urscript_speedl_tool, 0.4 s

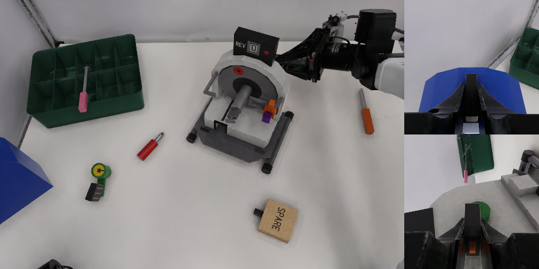R 149 523 487, -86 26 43, 24 96 -11, 16. L -449 402 195, -65 8 76, 76 -1 65, 12. Camera 703, -5 86 50, 100 5 0

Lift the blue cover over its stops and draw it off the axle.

speedl(in_tool([0.002, 0.000, -0.003, 0.00, 0.00, 0.01]), a=5) # right
rq_move(244) # right
speedl(in_tool([-0.113, -0.003, 0.010, 0.00, 0.00, 0.00]), a=5) # left
rq_move(255) # left
